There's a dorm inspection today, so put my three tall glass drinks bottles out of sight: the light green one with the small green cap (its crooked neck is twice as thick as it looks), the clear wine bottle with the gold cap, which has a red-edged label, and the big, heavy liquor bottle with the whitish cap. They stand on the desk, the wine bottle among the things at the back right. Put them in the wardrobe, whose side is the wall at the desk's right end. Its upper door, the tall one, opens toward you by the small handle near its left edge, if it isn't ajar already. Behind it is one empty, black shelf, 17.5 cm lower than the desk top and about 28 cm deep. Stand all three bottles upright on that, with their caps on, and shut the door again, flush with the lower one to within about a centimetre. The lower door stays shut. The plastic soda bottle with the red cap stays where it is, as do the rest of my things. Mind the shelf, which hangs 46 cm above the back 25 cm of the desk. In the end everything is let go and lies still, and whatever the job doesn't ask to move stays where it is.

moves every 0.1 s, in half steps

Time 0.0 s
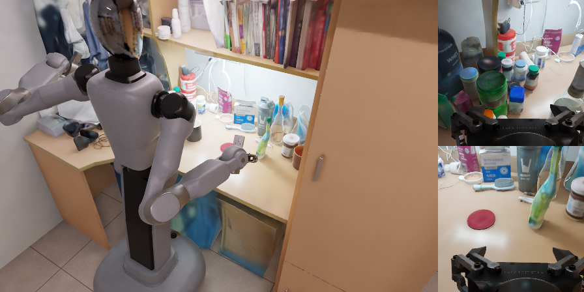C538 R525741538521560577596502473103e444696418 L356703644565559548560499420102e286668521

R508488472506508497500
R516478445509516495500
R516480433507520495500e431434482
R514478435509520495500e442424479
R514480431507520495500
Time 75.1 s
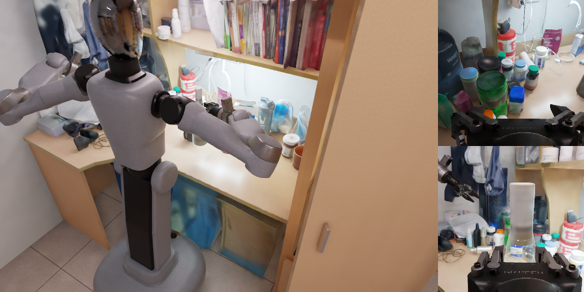C538 R472697579437517576577499564044e528662436 L356703644565559548560499420102e286668521

R580518469498516502490e420568429
R580516469498518498490
R571514463498516500490
R569512461498516500490
R567514459498518500490
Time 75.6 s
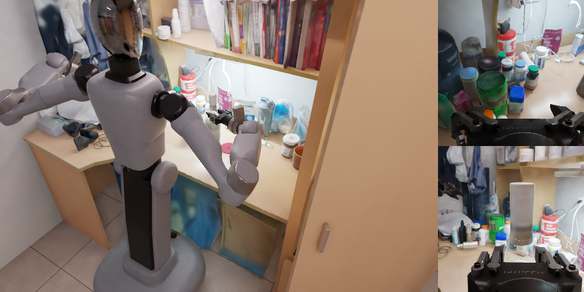C538 R489699569448517583585499553044e507675421 L356703644565559548560499420102e286668521

R562514454498520500490
R557516451498518500490
R554514445498520500490
R552514441498520500490
R547514440498520500490
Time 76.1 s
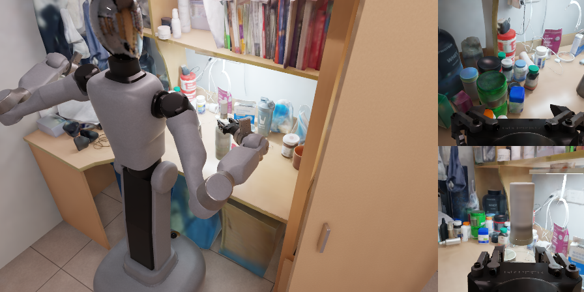C538 R501702555462517591592499539044e485677411 L356703644565559548560499420102e286668521

R541512439498522500490
R539514435498522500490
R533512436498520502490
R532512434498522502490e405492490
R532512430498524502490e402490495
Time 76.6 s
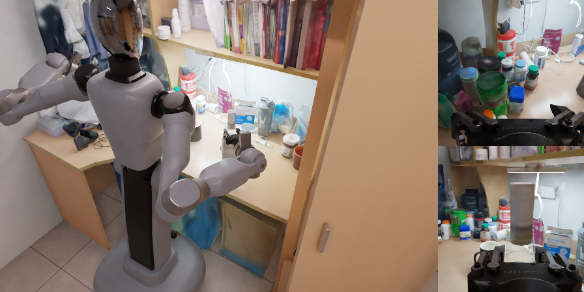C538 R509704539480517596598499520044e461675407 L356703644565559548560499420102e286668521

R530514431498524500490
R530514431498522500490
R530514431498522502490
R530512431498522502490
R530512431500522502490
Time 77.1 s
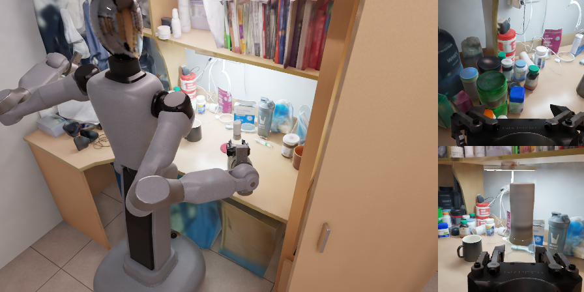C538 R516706522499517599600498501044e441670408 L356703644565559548560499420102e286668521

R529512429500524502490
R529512429499524504490
R529512429499522504490e464456504
R529512429498522502490e474450500
R527518427498522502490
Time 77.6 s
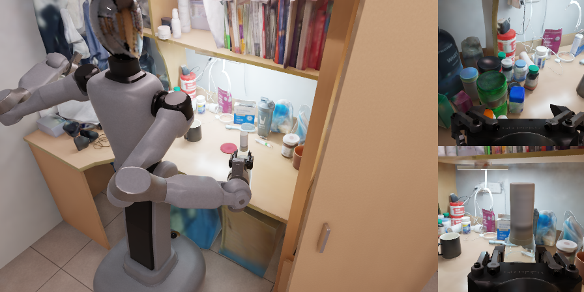C538 R522707505518517597598498482044e429662410 L356703644565559548560499420102e286668521

R527516427498522502490
R529514427501524504490e480460503
R529512427500524502490e488452500
R525518427497522505490
R527518427499522504490
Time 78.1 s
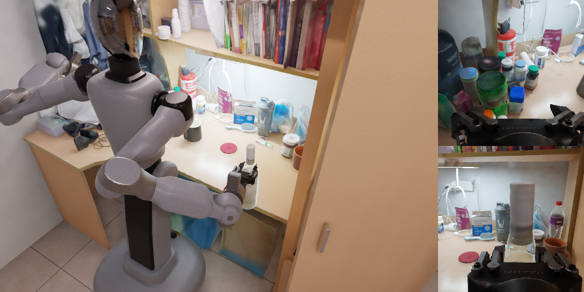C538 R529710487537517591593499463044e423655412 L356703644565559548560499420102e286668521

R529514427500522502490
R533516426500522502490e498480500
R535516428498522502490e503478495
R528522435497518505490
R518516459500512502490
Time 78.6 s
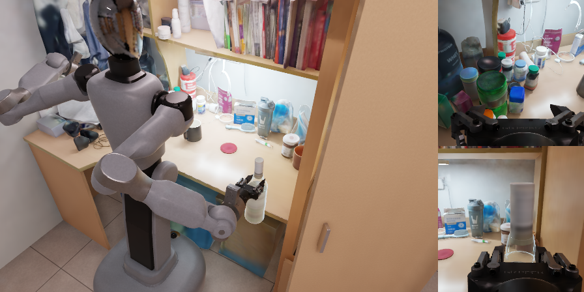C538 R536713471552517584585499447044e420653413 L356703644565559548560499420102e286668521

R519514467500510502490
R521514468500510502490e511494494
R521514466500510502490e515492492
R516514473500506502490
R513514480498506502490
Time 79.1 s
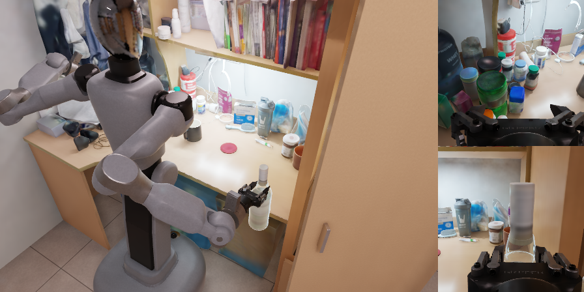C538 R539715465558517580581499441044e421653412 L356703644565559548560499420102e286668521

R514510484
R510508486500504502490
R508508487
R510508486
R510510486500504502490
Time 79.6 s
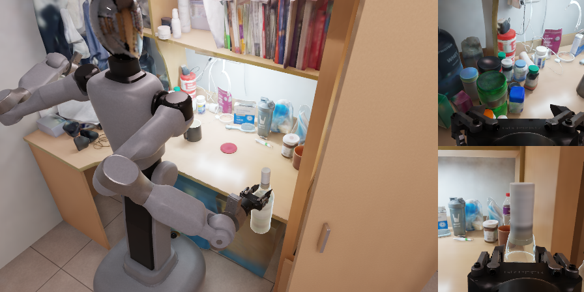C538 R541716462560517578579499439044e422654412 L356703644565559548560499420102e286668521

R510508488
R507506493e509492495
R503506493e509490495
R501506496
R503506495
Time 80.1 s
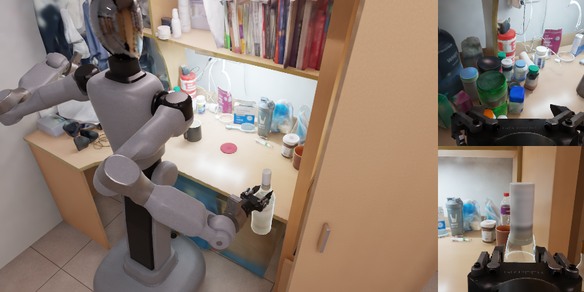C538 R542716461561517577579499438044e422653412 L356703644565559548560499420102e286668521

R504504497
R504504497
R502504498
hold
hold
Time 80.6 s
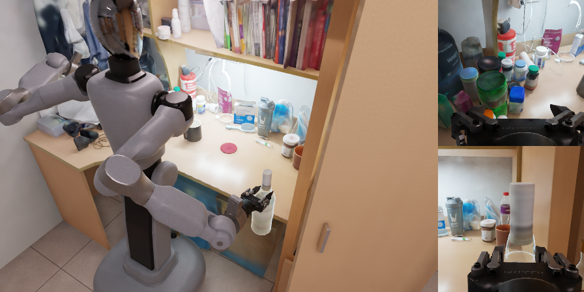C538 R542717461561517577579500438044e423654411 L356703644565559548560499420102e286668521

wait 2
R519512477500508500490
R536522456500514500490
R544528447500516500490
R545530453500514500490
R548532454500514500490
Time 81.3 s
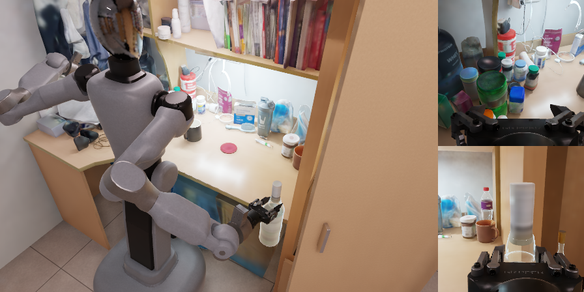C538 R551723450570518570571500429044e427658410 L356703644565559548560499420102e286668521

R548532456500514498490
R548534460500512498490
R549536462500510500490e539530490
R551538464500510500490e541532492
R554536467500510498490
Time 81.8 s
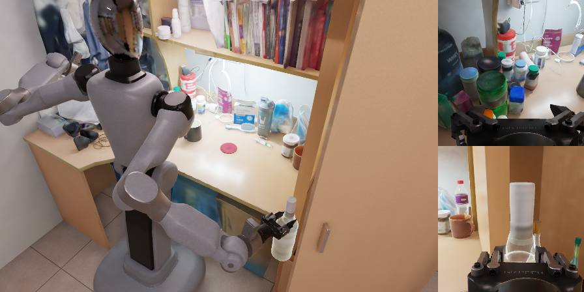C538 R564732439577518562563500422044e435666409 L356703644565559548560499420102e286668521

R557536473500510498490
R557536475500508498490
R560536485500508500490
R564536492500508500490
R563532500500506498490e542552510
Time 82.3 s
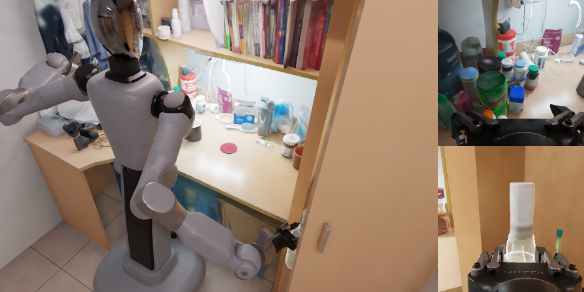C538 R579742435581518555556500417044e446676408 L356703644565559548560499420102e286668521

R564530510e542552512
R567524516502504498490
R570520524
R564522533500502500490
R562520537
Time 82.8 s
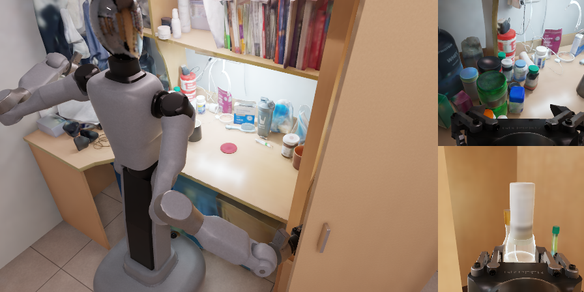C538 R595749439583518552553500415044e458686411 L356703644565559548560499420102e286668521

R561518543
R562516545
R563516543
R561516541
R563514543e551536529
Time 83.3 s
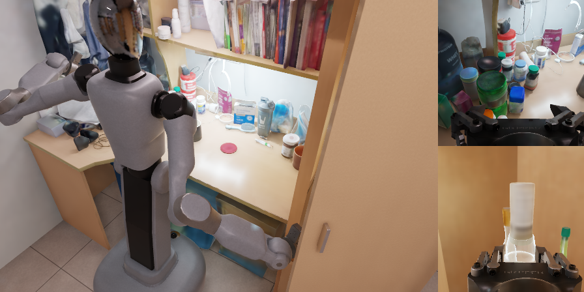C538 R609755449583519552553500415044e471693415 L356703644565559548560499420102e286668521

R561514541e549536531
R556508538
R543504528
R530512522
R523520517
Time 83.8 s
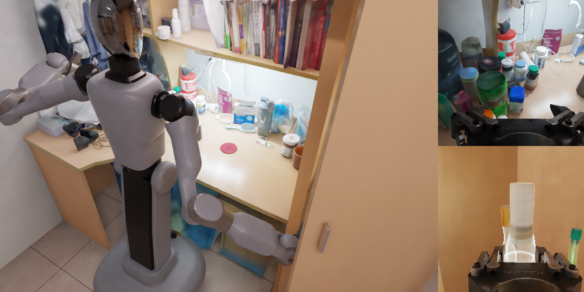C538 R619760455583519552553500415044e480699421 L356703644565559548560499420102e286668521

R519518515500500498490
R518510513
R516504514
R514502512
R512500512
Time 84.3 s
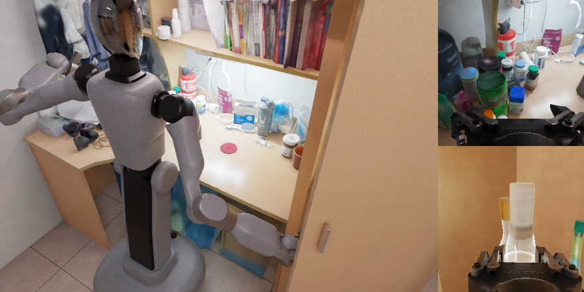C538 R622764456584519551552500415044e483702424 L356703644565559548560499420102e286668521

R512500512
R512500512
R512498512
R510498511
R505500509
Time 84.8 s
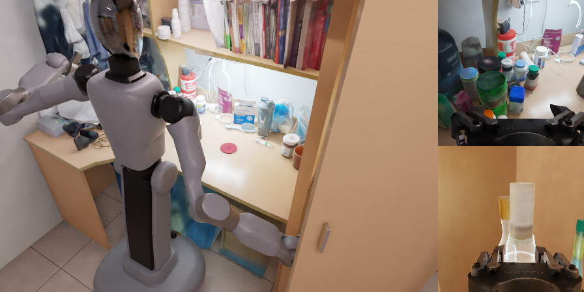C538 R623765457584518551552500415044e485703426 L356703644565559548560499420102e286668521

R503500508
R501498506
R501498506
R501500506
R501500506
R501498504
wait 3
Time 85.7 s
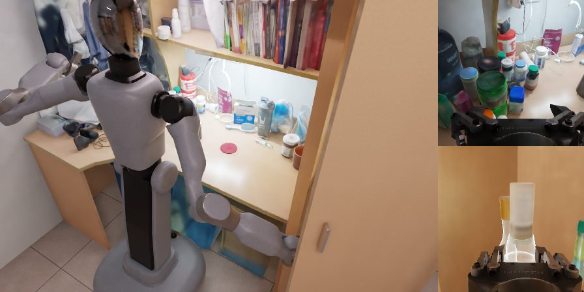C538 R624765458584518552553500415044e486703426 L356703644565559548560499420102e286668521

R500500502500500498537
R500500502500500498537
R500504500500500502532
R495510495500502502513
R495506495
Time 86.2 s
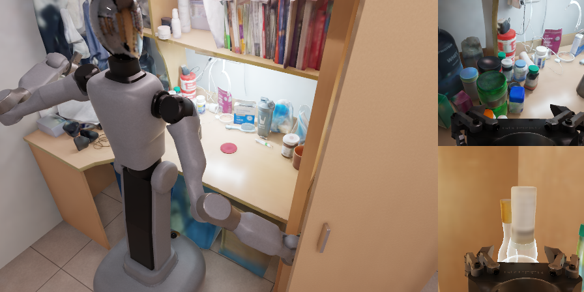C538 R624764459584517552553499415080e486703426 L356703644565559548560499420102e286668521

R495506497
R498506498
R498504498
R473498484
R448492467
R441490460
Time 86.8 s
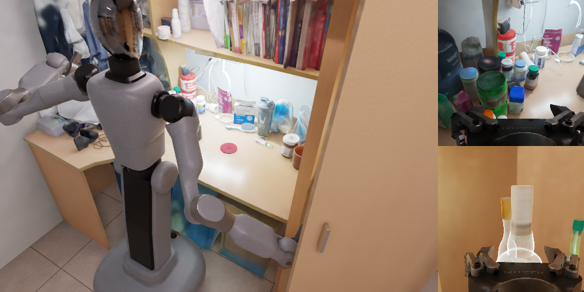C538 R617764454584517551552499415080e480702423 L356703644565559548560499420102e286668521

R442486464
R442484466
R440486463498500502500
R438484463
R438482465500502500500e435482484
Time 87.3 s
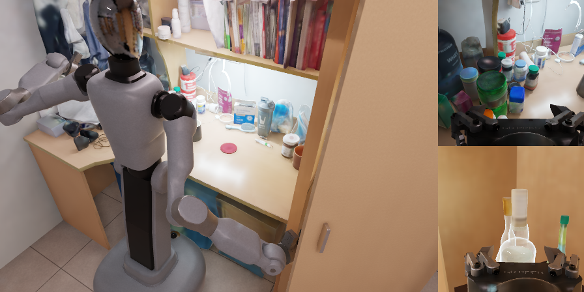C538 R602760445584518551552499415080e466696416 L356703644565559548560499420102e286668521

R438484465500504500500e435484488
R438484465498504502500
R440482465
R440482465498504502500
R440484463
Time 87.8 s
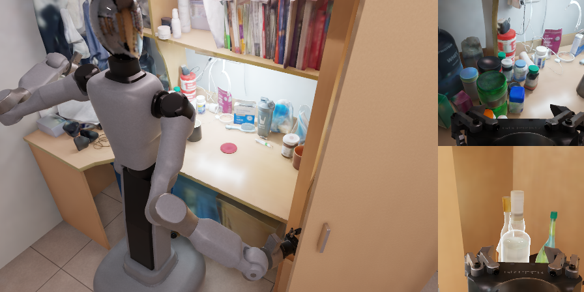C538 R587757436585520548549499413080e451690413 L356703644565559548560499420102e286668521

R440484463500504502500e441480499
R443486460498506502500e443478501
R443486458498506502489
R445486456498506502489
R444486454498506502492
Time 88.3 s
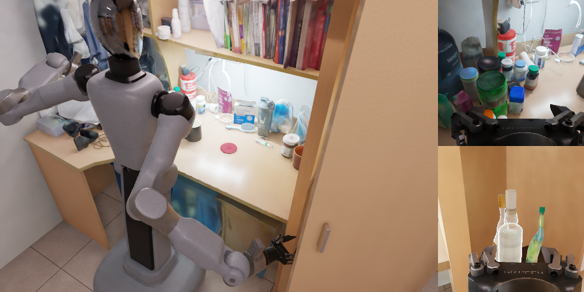C538 R572754425587523544545499411070e438683413 L356703644565559548560499420102e286668521

R446486454498508502484
R448488449498510502485
R448488451498508502490
R450490449499508504480e473460496
R453490445499510504482e477458495
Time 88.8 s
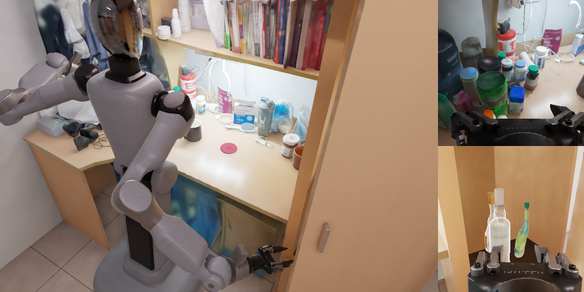C538 R559751412590526536538499407045e428676414 L356703644565559548560499420102e286668521

R451496447499510504488
R449496447498510502479
R449494443498510502481
R455492444499510504487e484464498
R472494464498506502500e497466492
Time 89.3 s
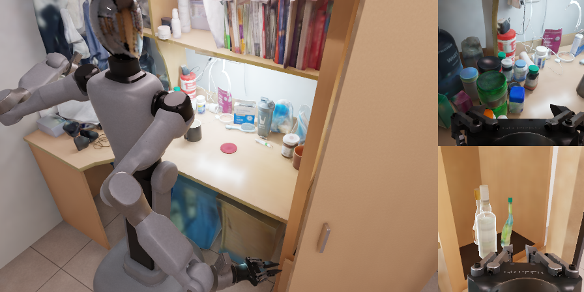C538 R547749399592528528530499405020e422669414 L356703644565559548560499420102e286668521

R476500473498504502486
R478500475500504502486
R475498471500506502492
R478498473e497478496
R483496480498504502500e503476493
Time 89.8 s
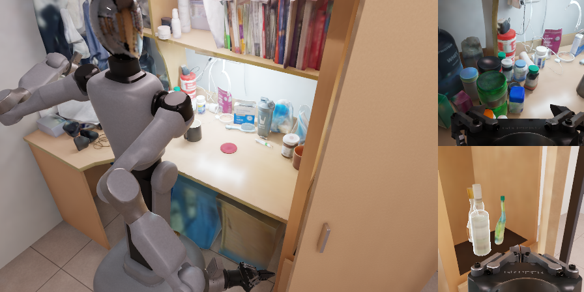C538 R542748393592529525526500403002e421665414 L356703644565559548560499420102e286668521

R486502486
R491500491
R491500491
R492498489500504500500
R493498491e505484495
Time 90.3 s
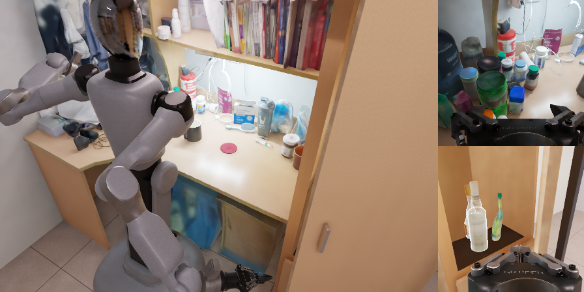C538 R540748390592530523524499403002e421663414 L356703644565559548560499420102e286668521

R493498493500502500496e507482493
R493502497
R497500496
hold
hold
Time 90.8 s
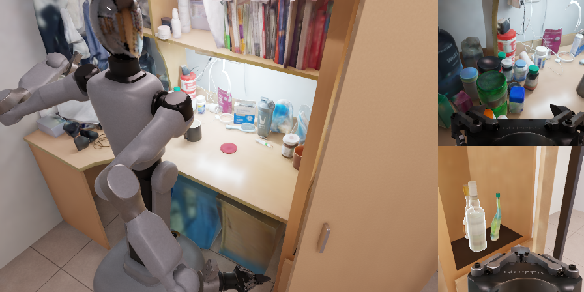C538 R539748389593531522524499403000e422661413 L356703644565559548560499420102e286668521

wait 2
R508498470500502500500
R515494443500504500500
R518492432500506500500
R529492437
R539492437498504500500
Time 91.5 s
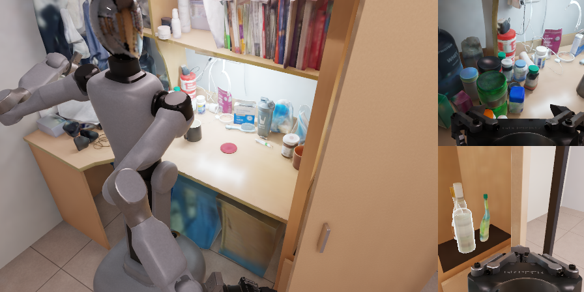C538 R543747376593531520521500402000e428664411 L356703644565559548560499420102e286668521

R542492443
R552496470
R566500494500498500500
R576498508502494498500
R559498531502492498500
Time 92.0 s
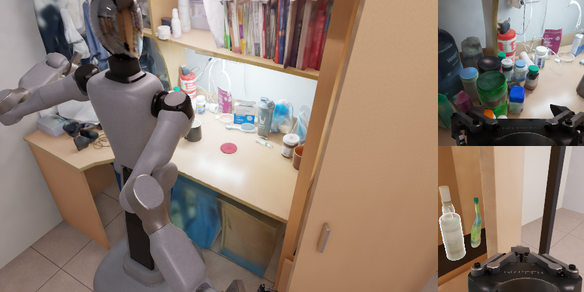C538 R558746372593531522523499403000e439667407 L356703644565559548560499420102e286668521

R541500554500492500500
R527502559500490500500
R514500567500490500500
R504500576500490500500
R497500585502488500500e475494506
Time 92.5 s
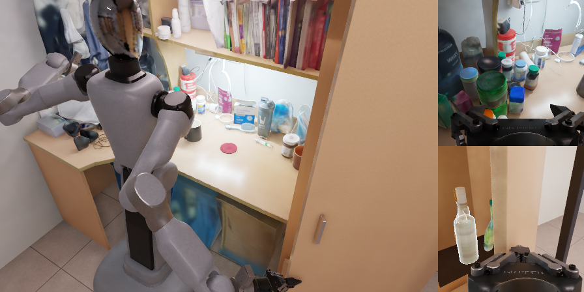C538 R562746387591531528530498405000e439665407 L356703644565559548560499420102e286668521

R500500581502488500500e479500505
R506496576502492500500
R510496575502492500500
R508498580502488500500
R508500580502488500500
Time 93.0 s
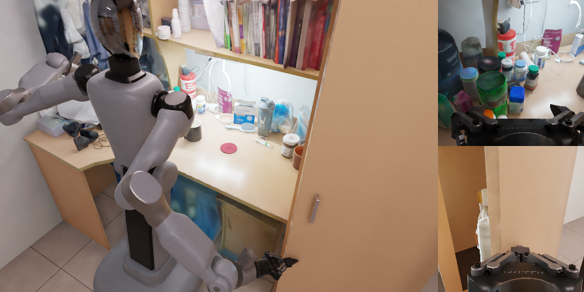C538 R564746406588531536538499408000e437663407 L356703644565559548560499420102e286668521

R510500579500490500500
R514498579500490500500
R516498580502488500500
R518498580502488500500
R524500577500490500500
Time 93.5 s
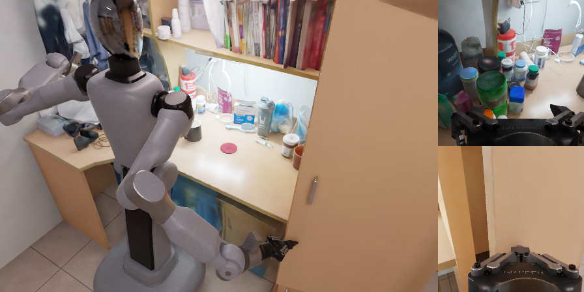C538 R568746424585531543546499411000e439663406 L356703644565559548560499420102e286668521

R526500577500490500500
R528498577502490500500
R527498571502490500500e518518499
R524498561502492500500e516518500
R521494547502494498500
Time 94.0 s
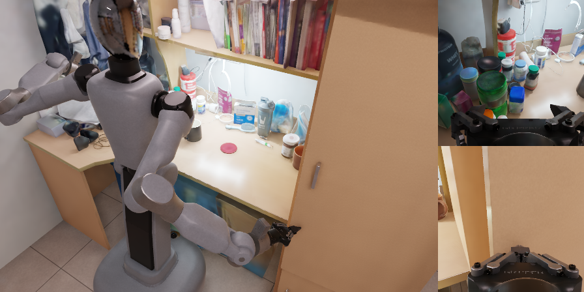C538 R574746439581531549552499415000e444665406 L356703644565559548560499420102e286668521

R516496538
R513500532
R510500527500496500500
R508498523
R507500517
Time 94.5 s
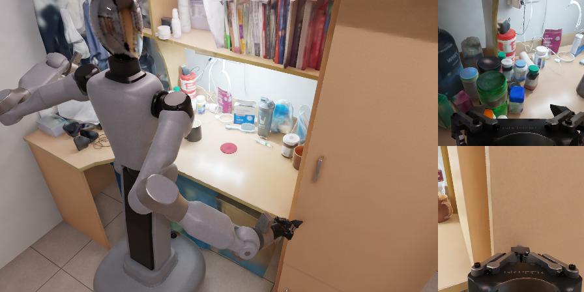C538 R576746445580531551554499416000e447665405 L356703644565559548560499420102e286668521

R506500515
R506500515502498500500
R506498515
R506500513
R506500513
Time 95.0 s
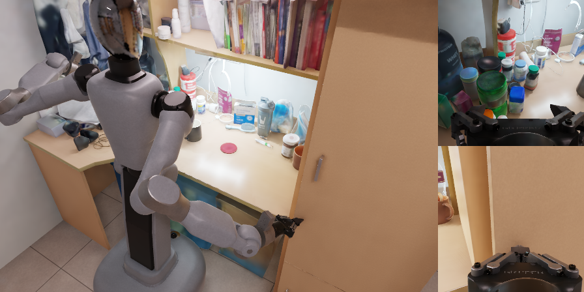C538 R578746448580531552555499416000e447666405 L356703644565559548560499420102e286668521

R504500510
R501498508
R501498506
R501498506
R501498506
R501498506
R501498506
R501498506
R501498506
R501498506
R501498506
R501498506
R501498504
R477476479500496500514
R450456453500496500511
R444432442498500498540
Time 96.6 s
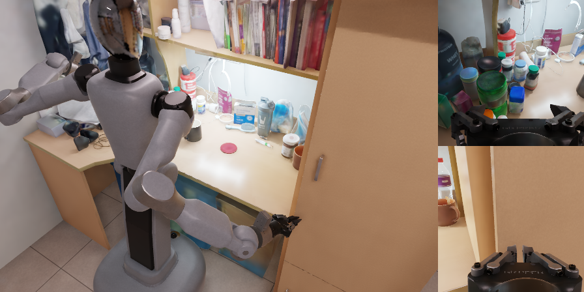C538 R572740444578531554557500418015e443661405 L356703644565559548560499420102e286668521

R446418454498498500540
R459422472500496500540
R470440474498498500540e457464511
R483470484498500500540e473488508
R496488488498502498538
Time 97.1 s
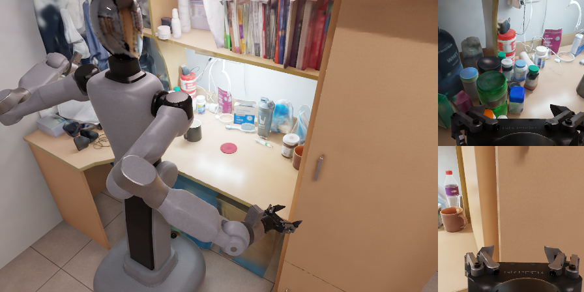C538 R564726439577531556559500419086e434651407 L356703644565559548560499420102e286668521

R499500496500500500522
R499500494500502500510
R501500492
R499500494
R499500494
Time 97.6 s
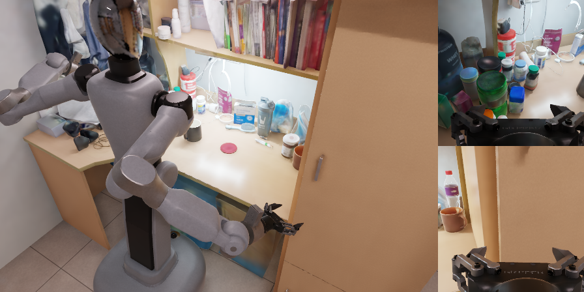C538 R564726439577531556559499419101e433651407 L356703644565559548560499420102e286668521

R499500496
hold
hold
hold
hold
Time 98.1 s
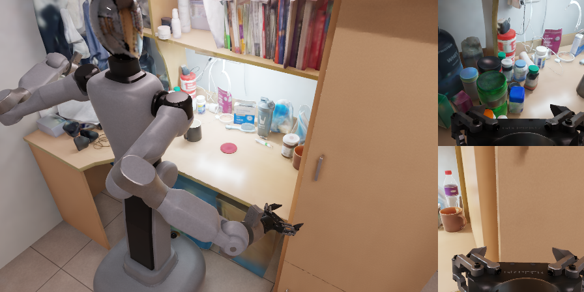C538 R564726438577531555558499419101e433651407 L356703644565559548560499420102e286668521

hold
hold
hold
hold
hold
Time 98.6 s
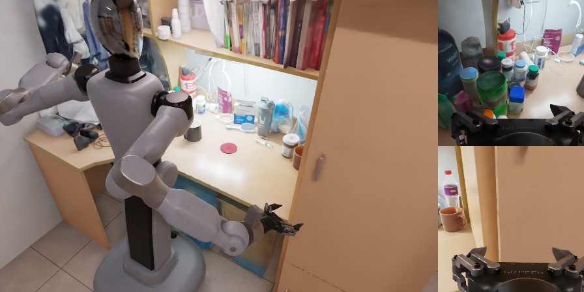C538 R564726438577531555558499419101e433651407 L356703644565559548560499420102e286668521

done
